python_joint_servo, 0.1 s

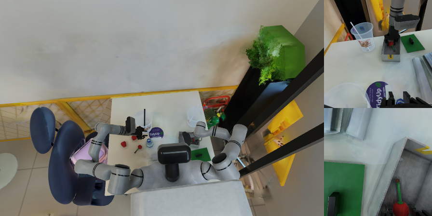R joints 42 82 -139 -102 -129 -80 144, 307 -221 29, 17 -6 -98, 96 22 15, 39. L joints -21 -80 89 96 86 84 -113, 321 140 193, 14 -67 -73, -99 -1 -17, 26. Camera -148 41 1277, 52 -3 -85, -9 -100 -2
right.servo_j([0.730, 1.438, -2.422, -1.781, -2.252, -1.389, 2.505])
right.gripper.move(0.039)
left.servo_j([-0.371, -1.395, 1.559, 1.684, 1.493, 1.458, -1.970])
left.gripper.move(0.026)

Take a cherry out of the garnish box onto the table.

right.servo_j([0.726, 1.439, -2.425, -1.783, -2.257, -1.387, 2.507])
right.gripper.move(0.035)
